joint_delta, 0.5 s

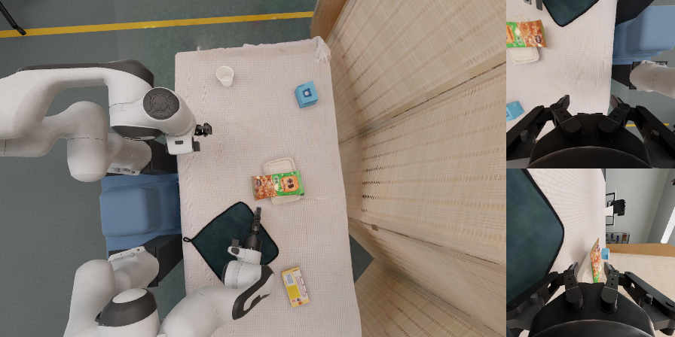R joints 0 29 1 -131 100 114 66, 523 -50 80, 27 90 -33, 11 31 95, 54. L joints -1 -40 1 -154 1 112 45, 322 253 296, -4 1 -100, -100 1 4, 85. Camera 508 61 1140, 1 7 -100, 100 -9 1

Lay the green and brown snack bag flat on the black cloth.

R511553534540562491466495
